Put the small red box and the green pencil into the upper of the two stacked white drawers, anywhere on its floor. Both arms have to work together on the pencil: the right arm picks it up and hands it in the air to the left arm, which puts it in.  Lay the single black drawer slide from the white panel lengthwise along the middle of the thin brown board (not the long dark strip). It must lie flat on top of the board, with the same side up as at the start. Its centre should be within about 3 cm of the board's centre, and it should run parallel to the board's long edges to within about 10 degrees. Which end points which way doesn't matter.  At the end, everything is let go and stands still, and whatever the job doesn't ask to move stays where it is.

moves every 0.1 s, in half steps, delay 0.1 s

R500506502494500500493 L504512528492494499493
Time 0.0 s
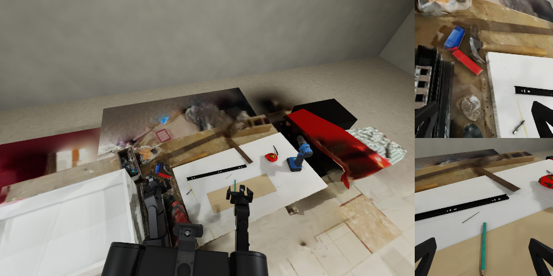C550 R549758374505536593600501494100e553770257 L434759382505562578590463524099e436771281

R498514506488500501493 L510520555484488495493
R499512510490500501500 L519516567485490493495e494486581
R499512514488500501489 L527516568485490491491e493482585
R501522512480500500489 L525528566480490496491
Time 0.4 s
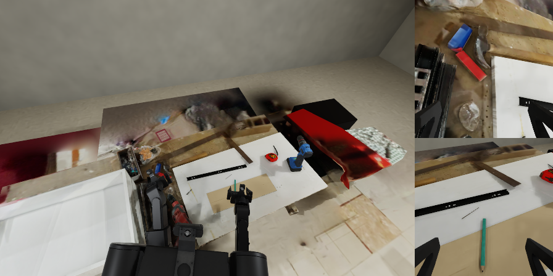C550 R549760374505544590600501494087e553770260 L435764391500570571585463537088e437769291

R501522514482500499494 L515526565480488496495
R501522518480500502488 L523522568481486491490e505470588
R499530516474500502488 L525534564475480488490e507464588
R499530518472500500481 L524538554473482490485
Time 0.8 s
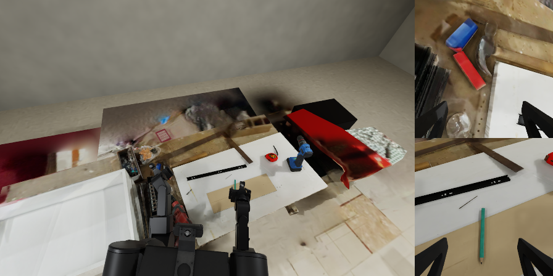C550 R550765376505557582600502493067e554770265 L436771403495581559576465554072e437764305

R497530516472498500489 L511530543475476490492
R497530516472498500482 L510532519475474486485
R501530516472500500489 L514534505475474484491e505474544
R501526518472500500488 L512526499477474484488e493474541
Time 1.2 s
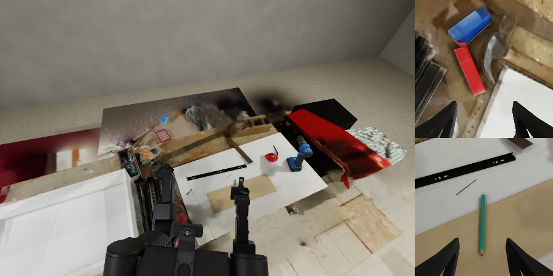C550 R550770378504573569600502492043e554769274 L434777406490590543559471575052e440759317

R501526518472500500495 L506518502477480488494
R501526518474500500500 L495512510477478488500
R503528516476500500500 L493514515477478488500
R503532514480500498500 L493518517477482490500
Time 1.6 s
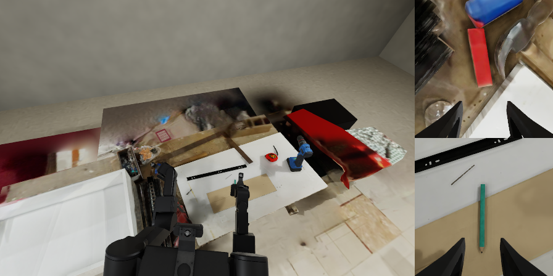C550 R550775380503584555600502492037e555767281 L435782406494596526544479587046e439754324

R503532512484500497500 L495520514481486491500
R503528508486498499500 L495516510485490493500e487472533
R500522506490498499500e515492513 L497512508492494495500e486482521
R502516506 L493510509
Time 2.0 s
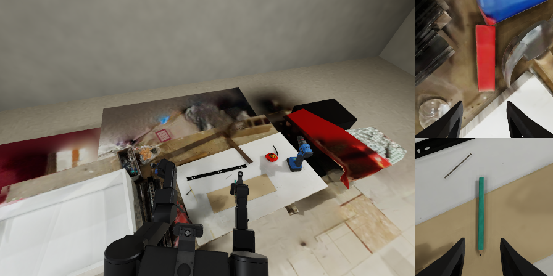C550 R550779382502588548600502491037e556766285 L434786407497599516536487592046e439749330

R504516504 L503506508498500498500
R504516502 L509506507498500496500
R504518502 L507504512498498496500
R502516500496500498500 L507502510
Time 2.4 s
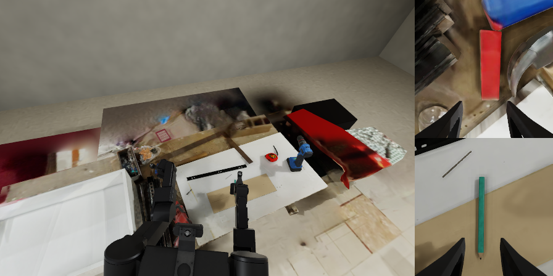C550 R550781382503588548600501492037e557766286 L433789408496599513535489593046e438748331

R502512498 L509496507
R502508498e514496503 L511494507
R502506500e514496503 L509492507
R504506500 L511492507
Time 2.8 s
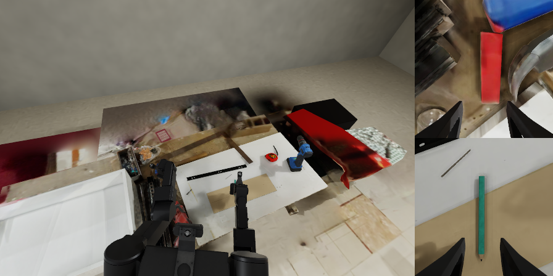C550 R550782382503588547600502491037e557766286 L433790408496599513535490593046e438747332

R504504500 L511490507
R504504500 L508492505
L502496504
hold
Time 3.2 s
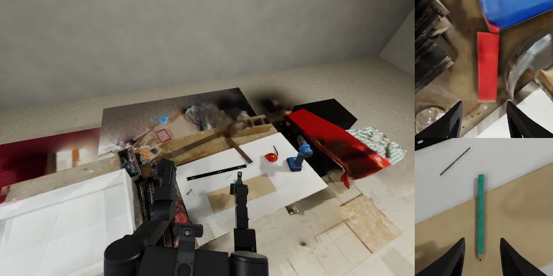C550 R550783382503589546600501492037e558766286 L433789409497599513535489593046e438747333

hold
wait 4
R498504500 L488500507498500502493
R496508500 L477500512498500504493
R496512498 L471500516498500506500
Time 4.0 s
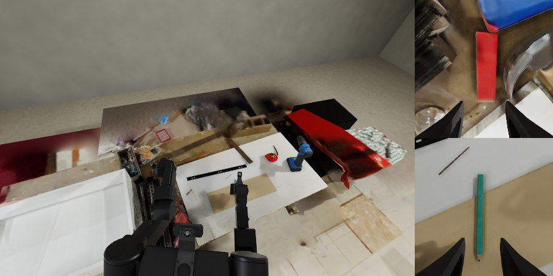C550 R550783382503589546600501492037e558766286 L434788410497599513536489593039e437745334

R494516498498502500500 L459502515497498508500
R494518496 L457506511495498508500
R492520495 L461506513497498508500
R492520495 L467508511496498506500
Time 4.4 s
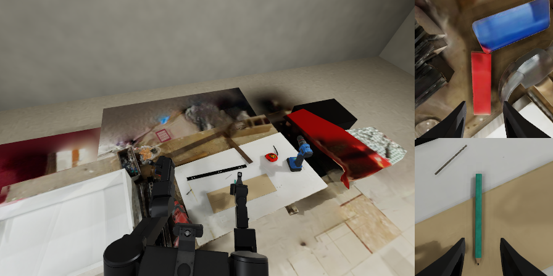C550 R551785383504589546600500491037e558766286 L428788414491599512536492593039e436742337

R492520495 L469508508496498504500
R489522493 L469510508496498506500
R489524493e503502492 L468512506496498506500
R489524491e505502492 L478518504
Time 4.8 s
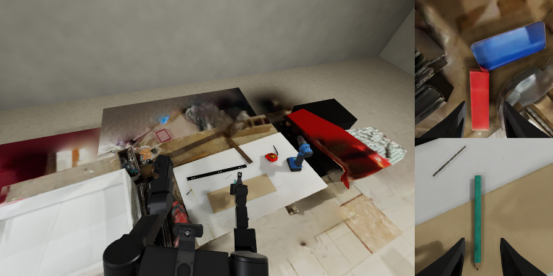C550 R551786384505588547600500490037e558766286 L424790416488599511535494593039e434739340

R493524488 L480522502
R501522488 L484524497
R499522488 L486524495
R497520488 L488522497
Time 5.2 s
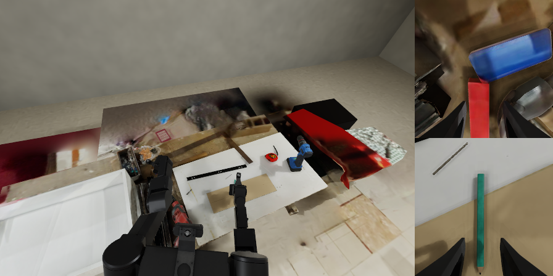C550 R550788384505588547600499491037e559765286 L422794416488599510536495593039e433737341

R495518490 L490518497
R495518490 L488516499
R495518490 L488514499
R495522488 L488514497
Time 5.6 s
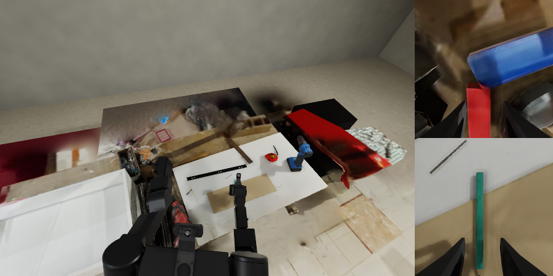C550 R550789384505588546600499491037e559766285 L422797416488599510536495593039e433736342

R495524488 L488514497
R495530488 L490510497
R493534488 L488506499
R493526488498500502488 L488502499
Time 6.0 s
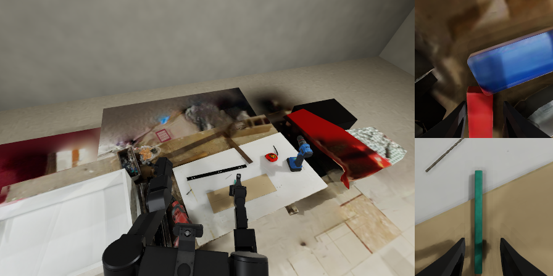C550 R551792384505588547600499490037e559766285 L422799416488599510535495593039e433736342

R491520487496500504488e507500491 L488500499
R491512489496500504494e508500493 L488500499
R499510490 L488500499
R502508494 L490500499
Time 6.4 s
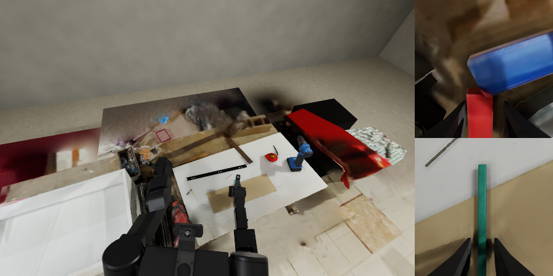C550 R549793383504589546600501491025e560766285 L422799416488599510535495593039e433736342

R500508494 L494500498
R499508492498500500485 L496500498500500502491
R500506494500500500485 L498502498500500502491
R498504494500500500492 L500502498500500502495e490500501
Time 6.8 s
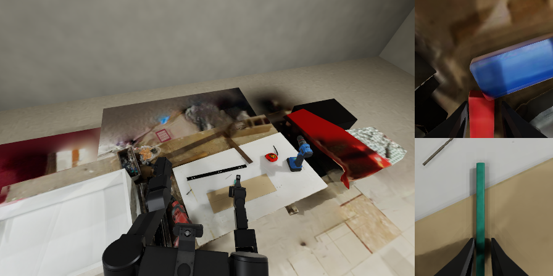C550 R550794383504589546600501490013e560766284 L421799416488599510535495594032e432736342

R498504494 Le490498501
R498504496 L488500501501504508500
R498504496 L498506496
R498504496498500500492 L501508492498500498471
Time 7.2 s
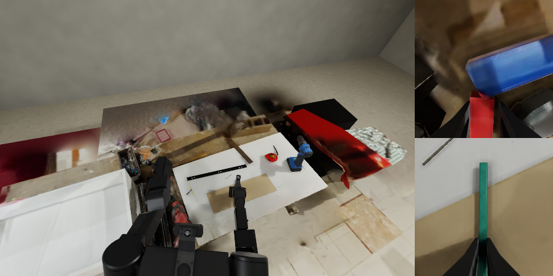C550 R550794383504588547600501490009e560766284 L421798417487599511536495593029e431735343

R498504496498500500492 L502508494498500498471
R498504498500500500493 L502506496498500500478
R496504496500500500493 L502504498498500500478
R498504496498500500493 L502504498498500500478
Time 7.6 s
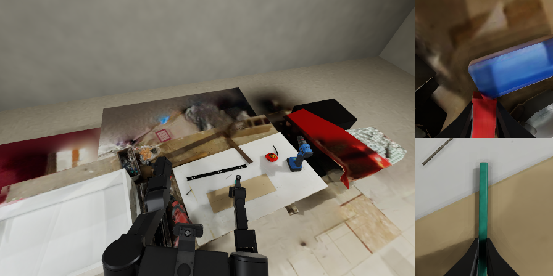C550 R550794383504588547600501490008e560766284 L421798417487599511535495593023e431735342

R498482498 L502488498
R500458498 L502474498
R500428506 L498444502
R501402516510500499493 L501420508
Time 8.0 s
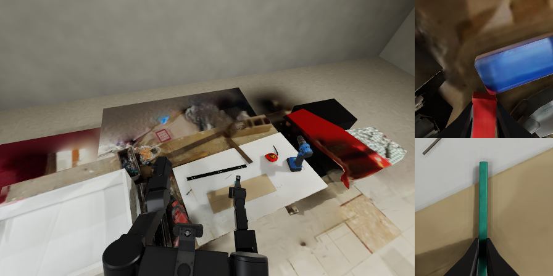C550 R549792379503591540600501491008e560766284 L421795414489599506535498594023e430736342

R506418524514500497493 L497438516508502503490
R510440529514500497493 L493468517508502503490
R512464523510502497493 L494492504
R512472519508502497493
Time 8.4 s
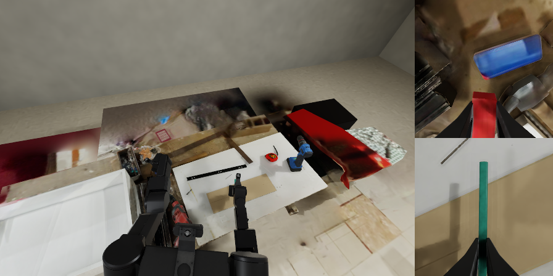C550 R548785380502591542600502491008e560765285 L421787416487599509535495594023e430737342

R510472519508500497493 L500498504
R510472519508500497493 L500496504
R507474515508502497493 L502494504
R503484510 L502496504
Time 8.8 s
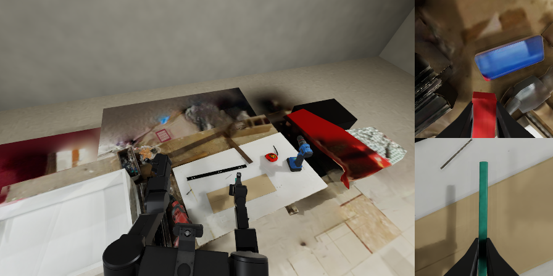C550 R549782381504589544600501491008e561765286 L421788416487599509535496593022e430737341

R500494504 L500496504
L500496502
hold
L500496502
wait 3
R484484505501496508493 L492472499504496502490
R471466510503492514493 L482444499508492505490
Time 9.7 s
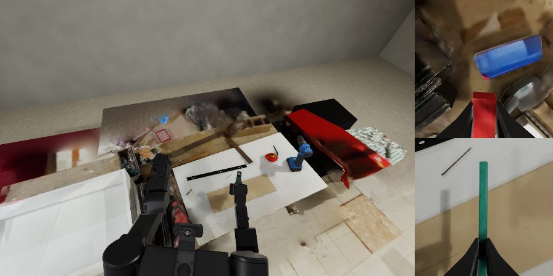C550 R549781382503589545600501491008e560764287 L422786416488599509534495594022e429737341

R453458520508490519493 L460432501517488511490
R444462522510492519493 L449440494517486511490
R431472521508490521493 L445448488517486511490
R447484512503492516493e495496516 L465470493511492507490
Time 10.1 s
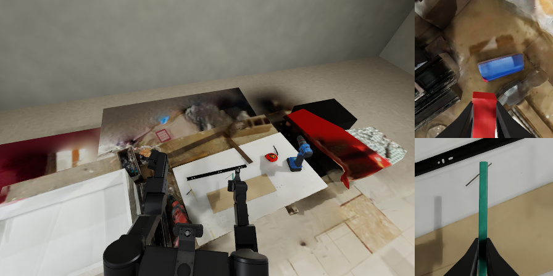C550 R540774386489587549599513498008e559764291 L413773415481596518526487596022e426739339

R455484516503494514493e504492520 L465466493510494505490e503516486
R447482520505488514493 L461458489510492505490e509518487
R442482523505488518493 L459454487514486499490
R453492516501492514493 L477474490508492499490
